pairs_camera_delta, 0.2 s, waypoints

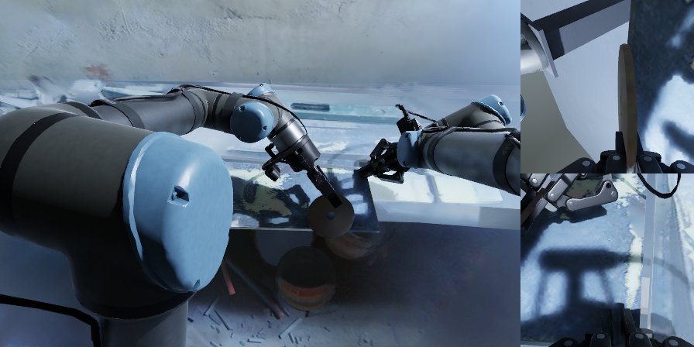R 277 -2 828, -75 41 52, -9 -84 53, 10. L 180 67 746, 60 79 15, 5 -22 98, 7. Camera 1477, -3 -53 -85

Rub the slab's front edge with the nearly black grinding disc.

R: position x=+0 y=+1 z=+2 rotation rx=-0.2 ry=+0.6 rz=-0.1 grip=+1 | L: position x=+15 y=+0 z=+0 rotation rx=+0.0 ry=-0.2 rz=+1.1 grip=-7
